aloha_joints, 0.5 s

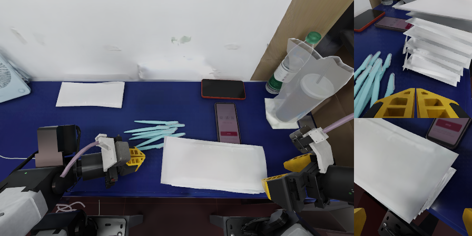R joints -46 59 46 -91 -35 -73, 127 -224 143, 28 54 -80, 45 -80 -39, 94. L joints 5 55 14 -20 66 59, 174 94 89, 28 -89 -37, -95 -30 1, 0. Camera 59 1 539, 46 0 -89, 1 -100 0
[0.082, 0.966, 0.237, -0.352, 1.144, 1.024, 0.00, -0.795, 1.024, 0.797, -1.586, -0.607, -1.266, 1.00]

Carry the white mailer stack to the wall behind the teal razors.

[0.075, 0.971, 0.231, -0.336, 1.165, 1.012, 0.00, -0.795, 1.018, 0.796, -1.586, -0.620, -1.269, 1.00]
